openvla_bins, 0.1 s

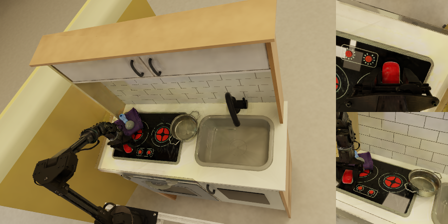R -149 127 1022, 40 46 79, -91 25 32, 42. Camera 847, -40 -44 -81

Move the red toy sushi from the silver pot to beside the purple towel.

123 122 117 128 128 128 191
